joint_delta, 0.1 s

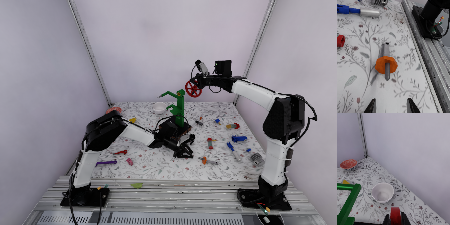R joints 23 112 106 -12 -28 -10, 515 -121 349, 63 74 -25, 77 -64 3, 12. L joints -56 126 71 17 43 8, 194 -101 65, -24 -86 -44, -95 12 29, 33. Camera -176 4 666, 77 2 -64, 1 -100 -2

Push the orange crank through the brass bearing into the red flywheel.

R519508534470550524488 L495500482538472495499
